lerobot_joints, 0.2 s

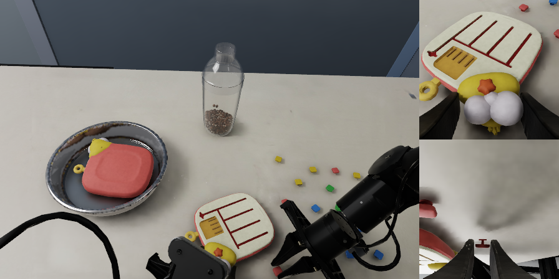R joints 12 107 -35 50 55 34, 167 -132 22, -25 60 -76, -93 -38 1, 13. L joints -83 120 -34 -65 -51 9, 170 -19 23, 73 -42 -54, -50 -87 -1, 57. Camera 0 7 509, 68 -2 -73, 3 -100 4
{"right_j1.pos": 12.1, "right_j2.pos": 107.4, "right_j3.pos": -35.2, "right_j4.pos": 49.8, "right_j5.pos": 55.1, "right_j6.pos": 33.6, "right_grip.pos": 13, "left_j1.pos": -83.3, "left_j2.pos": 120.0, "left_j3.pos": -33.8, "left_j4.pos": -64.9, "left_j5.pos": -51.2, "left_j6.pos": 8.9, "left_grip.pos": 57}

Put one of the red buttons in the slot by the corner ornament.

{"right_j1.pos": 12.0, "right_j2.pos": 108.6, "right_j3.pos": -34.9, "right_j4.pos": 50.6, "right_j5.pos": 53.2, "right_j6.pos": 32.0, "right_grip.pos": 0, "left_j1.pos": -83.3, "left_j2.pos": 120.0, "left_j3.pos": -33.8, "left_j4.pos": -64.9, "left_j5.pos": -51.2, "left_j6.pos": 8.9, "left_grip.pos": 16}
